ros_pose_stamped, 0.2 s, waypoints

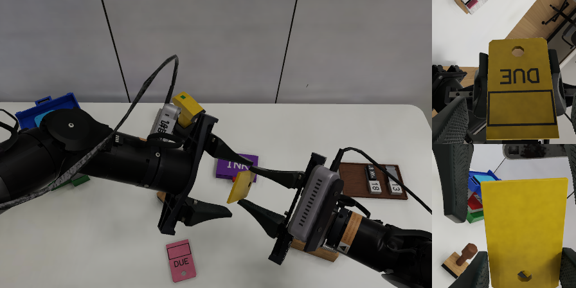R 250 -39 236, 54 84 -8, 66 -36 66, 45. L 239 -7 263, 4 -85 -53, 66 -37 65, 70. Camera -2 20 688, 59 -1 -80, -2 -100 0
right_pose: {position: {x: 0.2501, y: -0.0394, z: 0.2357}, orientation: {x: -0.481, y: -0.557, z: -0.670, w: 0.094}}
right_gripper: {position: 0.0454}
left_pose: {position: {x: 0.2389, y: -0.0066, z: 0.2634}, orientation: {x: 0.813, y: 0.319, z: -0.154, w: 0.461}}
left_gripper: {position: 0.0696}

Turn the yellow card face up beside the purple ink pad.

right_pose: {position: {x: 0.2501, y: -0.0394, z: 0.2356}, orientation: {x: -0.482, y: -0.556, z: -0.671, w: 0.095}}
right_gripper: {position: 0.0400}
left_pose: {position: {x: 0.2416, y: -0.0087, z: 0.2593}, orientation: {x: 0.814, y: 0.324, z: -0.150, w: 0.459}}
left_gripper: {position: 0.0400}
